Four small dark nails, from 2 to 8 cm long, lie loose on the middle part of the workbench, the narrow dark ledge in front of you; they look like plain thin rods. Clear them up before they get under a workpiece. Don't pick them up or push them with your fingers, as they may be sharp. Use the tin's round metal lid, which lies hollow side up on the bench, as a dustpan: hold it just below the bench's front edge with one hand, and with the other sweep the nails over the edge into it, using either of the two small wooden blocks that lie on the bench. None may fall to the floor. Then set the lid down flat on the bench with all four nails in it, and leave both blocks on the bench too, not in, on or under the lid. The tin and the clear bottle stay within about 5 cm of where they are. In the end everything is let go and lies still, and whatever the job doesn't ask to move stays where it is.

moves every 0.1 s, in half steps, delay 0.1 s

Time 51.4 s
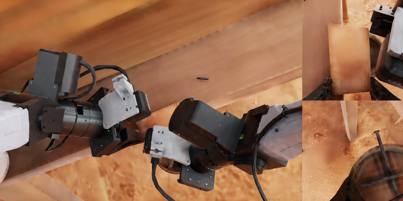C559 R467700323433574509509496599000 L455683333564575518523503403044

R507490499 L500422564518466510500
R507490499 L511416581524462511500
R523490503 L526432598529456513500
R539490508 L536444606531454514500
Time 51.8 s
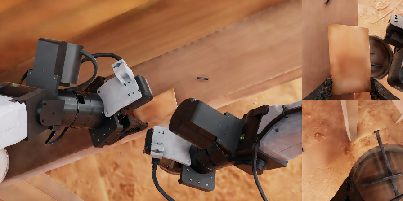C559 R467701323434574508508496600001 L456678338558577527534507406044

R530482512 L525460589526464512500
R520456518502498508500 L525494580520470509500
R506430522506498515500 L521534570514474508500
R514428521505496516500 L527560563510480507500
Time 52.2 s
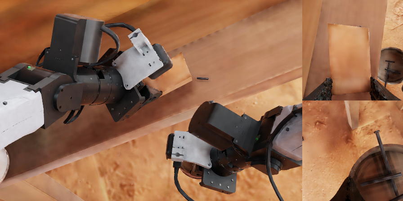C559 R477708323439579506508499600000 L464671348551576541544518412044

R513432523506496515500 L537558554511486506500
R506438522506496515500 L533536548513490500500
R506440519506498515500 L521510545516490500500
R507440517506496515500 L507494545517490498500
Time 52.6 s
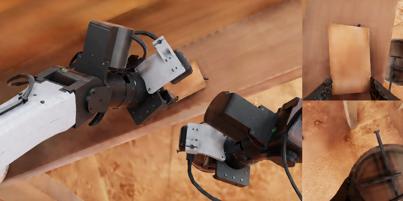C559 R483706325438578506508499600000 L468681350547579540545518412044

R505440516505496512500 L503490545517490498500
R495440518507496513500 L504494543515490497500
R491440516507498513500 L502494542515490497500
R493442512505498512500 L502494542515490497500
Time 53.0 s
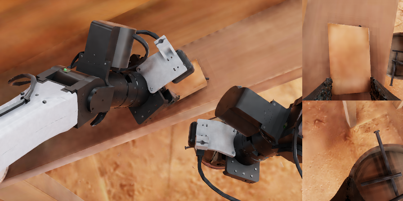C559 R486705326437578506508499600000 L469681350547579540545518413044

R498444512505498512500 L502494542514490499500
R498444517505498512500 L502494542514492499500
R498446520505498512500 L502494542514492499500
R493446517505498512500 L500498538514492499500
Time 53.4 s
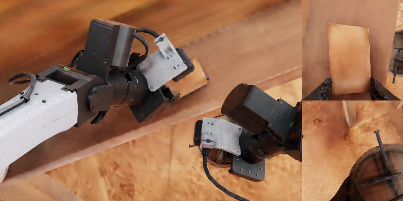C559 R489705327437577506508499600000 L469680351547578541545519413044

R489446512505496512500 L499502536513492500500
R484448509503496511500 L499502536513492500500
R482448508503496511500 L499502536513492500500
R484448509503498511500 L499502536513492500500
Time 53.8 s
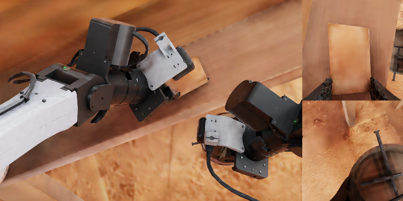C559 R490704328437577506508499600000 L469680351547578541546519413044

R484448509505498512500 L499502536513492500500
R484448509506498510500 L501500532512492499500
R483448511506498510500 L502494526511494497500
R483448511504498509500 L501494519508496498500
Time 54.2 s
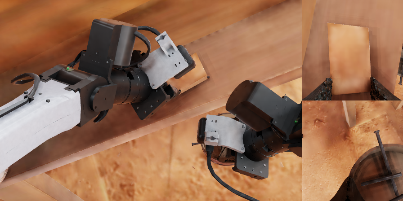C559 R490704328436577506508499600000 L469681354546577545547522414044

R483448511504498509500 L501494512505496498500
R483448511504498509500 L500496509
R483448511504500509500 L501498507
R483448511504500509500 L501498507
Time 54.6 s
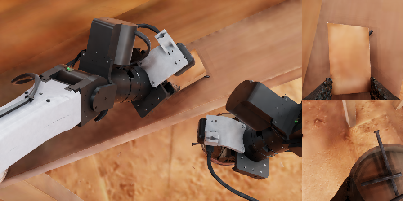C559 R490704328436577506507499600000 L469681355545576546548523415044

R483448511504500509500 L502498505
R483448511504500509500 L502498505
R483448511504500509500 L502498505
R485454510504500509500 L502498505
R493474505 L502498505
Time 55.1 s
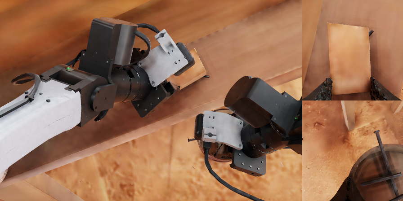C559 R488700329434575507507497600000 L469680355545576547548524416044

L502498505
R504508497 L501500503
R505510498 L501500503
R505510498
R505510496
R504510497
R505510498
R504510497
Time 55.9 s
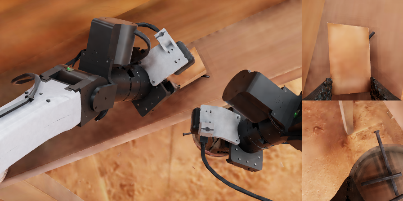C559 R487697329433573508508496600000 L469680355545576548548524416044

R504510497
R505510498
R504510497
R504510497
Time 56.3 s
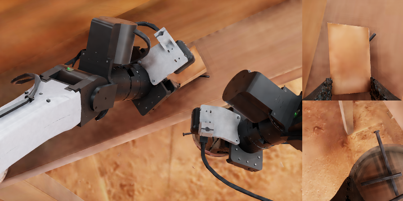C559 R487697329433573508508496600000 L469680356545575548549524416044

R504510497
R511510497 L501498512501502503500
R517512498 L505492525504504505500
R517510498 L505492528506504506500
R509504500 L500494521505504507500
R499496502 L495512504501504510500
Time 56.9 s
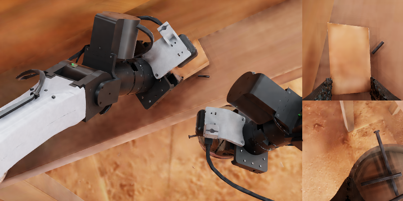C559 R490699329434575507508497600000 L471680360546573550549527417044

R496494500 L496528495499502511500
R496494500 L496538491497502510500
R496494500 L500540491497502510500
R497496501 L507530474494512506500
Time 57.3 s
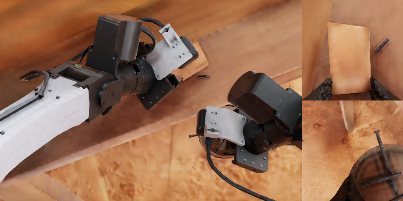C559 R490699329434575507508497600000 L470682361544574551549528417044

R497496501 L512528457489520503500
R497496501 L514526441486528501500
L516526424480534498500
R497496501 L519524410476538498500
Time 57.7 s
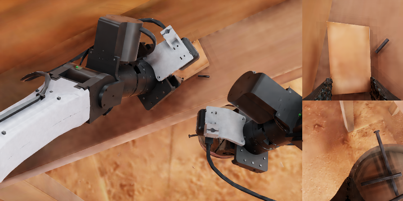C559 R489699329434574507508497600000 L471683361545573551547530417044

L522524396470542497500
L523522385465544497500
L522522380462546495500
L517522377458538498500
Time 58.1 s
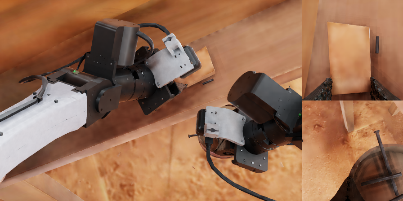C559 R489699329433574507508497600000 L473683357553572545537528411044

L514520378455532499500
L507520381455526499500
L506516385456522501500
L502514396461520501500
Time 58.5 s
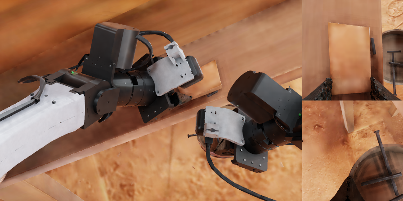C559 R489698329433574507507497600000 L475683350559573535530521407044

L499510409466518504500
L494500426469514503500
L488492439470510504500
L472474446469494503500
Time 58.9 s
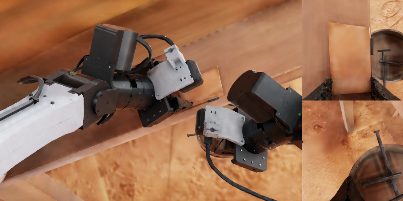C559 R489698329433574507507497600000 L475683348560573531528517405044

L457456449466480504500
L459454458471480503500
L448450465477474501500
L445446479482472499500
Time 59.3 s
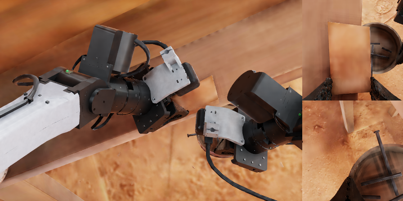C559 R489698329433574507507497600000 L473682343557578526534506406044

L443446487485472499500
L445446497488474498500
L448452495488476496500
L454458489488480496500
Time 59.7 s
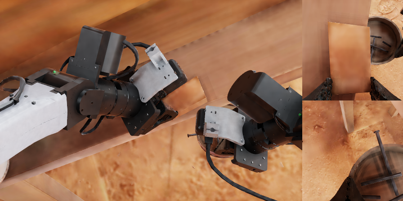C559 R489698329433574507507497600000 L468681342554579527545500411044

L459462487490484497500
L464458492493486496500
L464454494494488494500
L464456494494488494500
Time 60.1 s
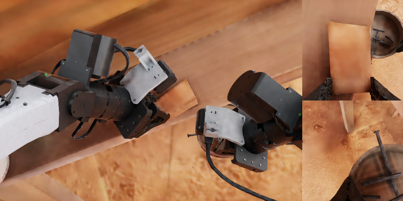C559 R489698329433574507507497600000 L464682341553581527551495414044

L466456495496488495500
L476454494497492496500
L481454494
L484454496
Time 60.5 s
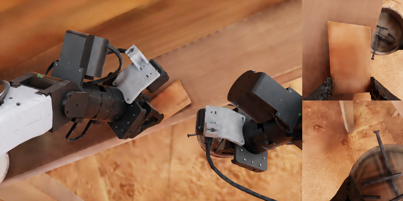C559 R489698329433574507507497600000 L462682341552581528555493417044

L484454496
L484454496
L484454496
L484454496
L487458495
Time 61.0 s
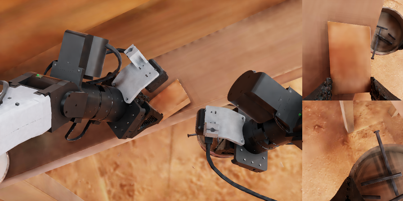C559 R489698329433574507507497600000 L461681341552581528556493417044

L491468495
L498488492
L499504488
L499506488
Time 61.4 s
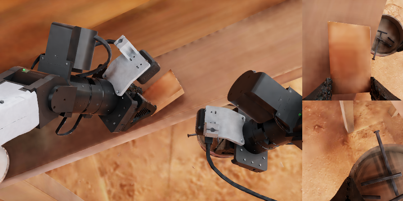C559 R489698329433574507507497600000 L460675342552580531557494418044

L499506488
L501504489
L500504491
L500504491
L500504491
L500504491
L500504491
L500504491
L502504492
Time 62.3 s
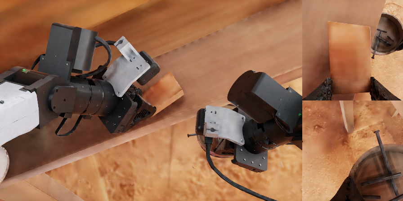C559 R489698329433574507507497600000 L460676341552580530557494418044

L501502494
L502500496
L502500496
L504500497
R513500473 L504500497
R525498445 L504500497
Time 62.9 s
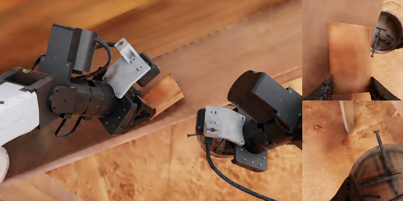C559 R489698329433574507507497600000 L459676341552580529557493418044

R523498444 L504500497
R513478446501504503500 L504500497
R505462448504506505500 L504500497
R509436466504510505500
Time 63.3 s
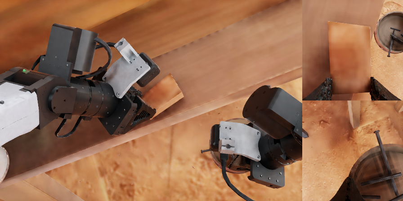C559 R496698320434575504505499600000 L459676341552580529557493418044

R504418488504510505500 L504500497
R499428506505512503500
R509434509502512496500
R522448505497512489500
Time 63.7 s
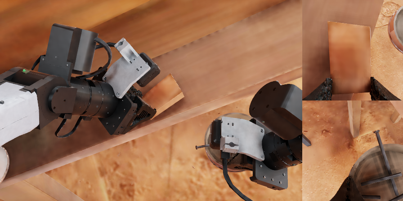C559 R494683317429570507506496600000 L460676341552580529556493418044

R529458502495510484500
R528450504496510486500
R526444507496510486500
R521452511498510487500
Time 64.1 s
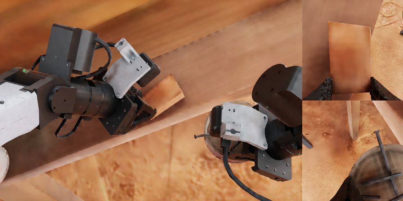C559 R496672317429570507507497600000 L460676341552580529556493418044

R514458533498510487500
R509462550499510490500
R506484574499510490500
R503502586500508491500
